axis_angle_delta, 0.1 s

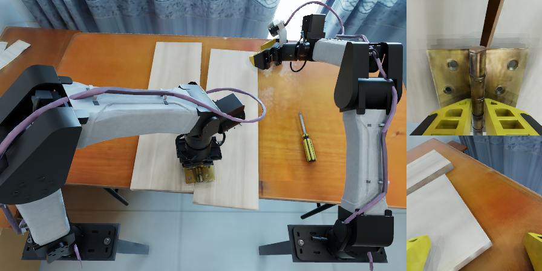R 607 -189 29, 42 81 -42, 80 -55 -25, 94. L 190 16 40, -3 3 -100, 15 -99 -3, 12. Camera -32 -1 620, 46 1 -89, 1 -100 0

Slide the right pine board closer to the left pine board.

right position: 0.3 0.4 1.0; rotation: 0.18 -0.82 0.54 5.4
left position: -1.3 -0.8 1.0; rotation: -0.18 -0.14 -0.97 10.8; gripper: 0.8
